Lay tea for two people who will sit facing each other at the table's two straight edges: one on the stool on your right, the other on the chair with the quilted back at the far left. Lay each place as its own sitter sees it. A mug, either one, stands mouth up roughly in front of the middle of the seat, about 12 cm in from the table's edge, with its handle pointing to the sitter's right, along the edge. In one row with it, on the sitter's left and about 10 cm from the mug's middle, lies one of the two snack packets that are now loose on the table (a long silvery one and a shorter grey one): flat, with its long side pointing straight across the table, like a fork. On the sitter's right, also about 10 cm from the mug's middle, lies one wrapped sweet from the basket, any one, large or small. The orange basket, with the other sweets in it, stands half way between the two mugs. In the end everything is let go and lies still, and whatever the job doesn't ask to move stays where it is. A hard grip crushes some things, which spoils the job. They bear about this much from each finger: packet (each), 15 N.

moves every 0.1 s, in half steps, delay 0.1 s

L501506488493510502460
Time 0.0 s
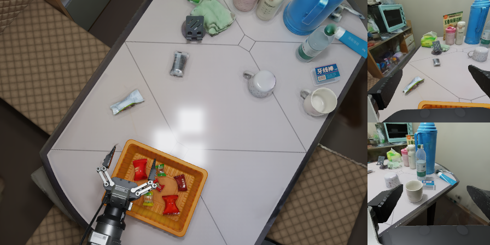C582 R640721268477526594597496525101e651733112 L477722267527527592596501471100e464734111

L500512475488520505460
Re521478491 L491518469485526511460e419422485
Re528470488 L490522465483528512474e411406487
R490512508493488496500 L489526460482530514486
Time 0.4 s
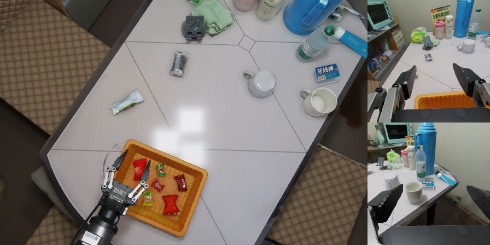C582 R640721268477525594597496525101e655730113 L478725261542537583589502454052e453723110

R483514521489478495500 L488524462483530512494
R484516531485472492500e612434556 L488522464484530515500e438422510
R484520533483470492500e620414566 L488522464486530515500e441420513
R484526533482468489500 L490524463486530517500
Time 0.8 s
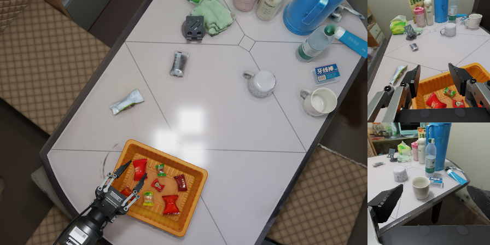C582 R636724272463534586591495541101e668723119 L478728253554548569577504436046e441710112

R484526533482468489500 L488524464488528518500
R485522537484468488500 L492518465489530518500
R483522537484468488500e580384597 L492520463491530519500
R483524537484470488500e570368603 L492518465493530519500
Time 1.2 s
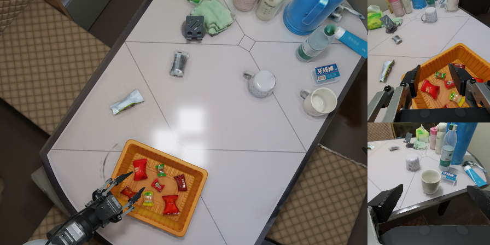C582 R631728278447547570578494563101e686706137 L477733245561560551560507420046e433699116

R485530536485470486500 L494518464491530519500e471456526
R485530536485468484500 L494518466493530519500e473454526
R487528536486468482500 L494520464495532519500
R489530536486470482500 L494520464497532520500
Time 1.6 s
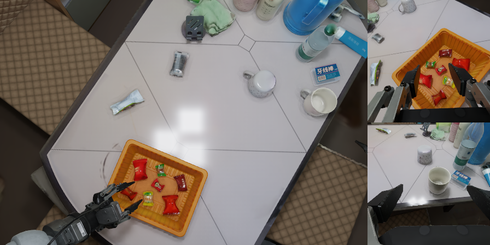C582 R625732285436560548557494582101e694673163 L476737236562572532537510408046e428691121

R490536535486470482500 L494518466497530520500
R487536536488470481500 L496516466500530518500e486464517
R484532541490470481500 L498516465502532519500e487460513
R478528542492470482500 L497520460501532521500
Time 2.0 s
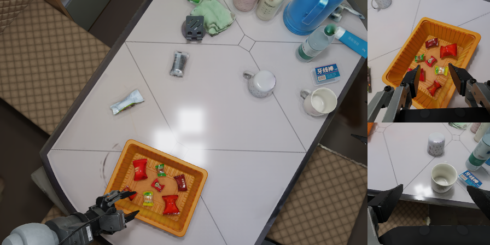C582 R622737289435570530538496592101e688650187 L475741230557579521517513402046e425687124

R477526544494470482500 L499518461502532519500
R475526543496470483500 L501516463504532519500
R475526545496470483500 L500516465504532517500e495472503
R480518530498482489500 L503508478504520511500e496466501
